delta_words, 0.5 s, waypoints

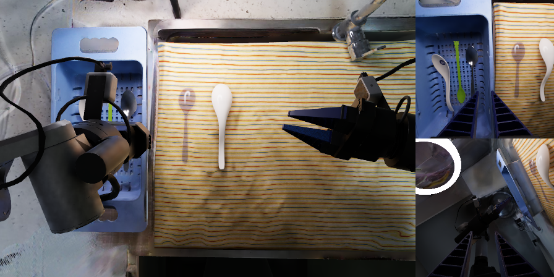R 96 680 52, -97 0 26, -13 87 -48, 36. L -182 765 43, 6 96 28, 100 -6 -3, 22. Camera 870, -5 100 4, 100 5 0

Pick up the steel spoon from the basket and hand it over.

R tipaway 0 open 1 L left 31 down 52 away 5 tipnear 3 cw 1 tipright 4 close 1
